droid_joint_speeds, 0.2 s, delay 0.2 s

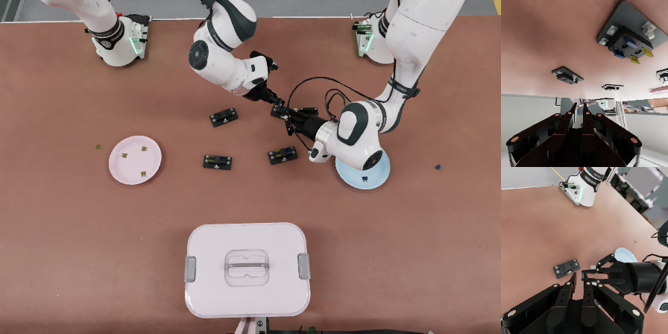R joints 30 26 32 -117 49 164 -128, 315 94 146, -13 60 -79, 68 63 37, 18. L joints -20 33 -7 -115 -54 104 -30, 331 126 101, -67 -58 -46, 64 -77 3, 16. Camera 869 28 1034, -35 -3 -94, -1 100 -2

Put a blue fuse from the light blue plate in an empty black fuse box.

[0.00, 0.00, 0.00, 0.00, 0.00, 0.00, 0.00, 0.80, -0.01, 0.01, 0.00, 0.01, 0.00, 0.00, -0.03, 1.00]
